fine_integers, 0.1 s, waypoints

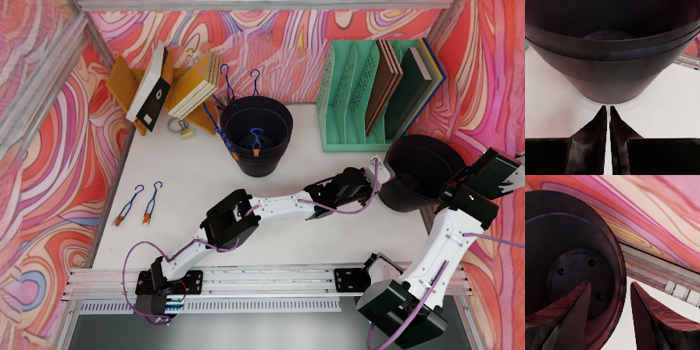R 192 -523 250, 43 -75 -50, -90 -39 -19, 36. L 247 -345 150, 35 -92 -17, -93 -36 0, 3. Camera -111 15 849, 50 0 -86, -1 -100 -1
19234,-52317,25023,19532,-14355,12769,3554,24742,-34472,14981,16223,-11150,13652,307

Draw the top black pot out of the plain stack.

18787,-52850,24296,18959,-14609,12804,3604,24719,-34560,15270,16104,-11077,13796,244
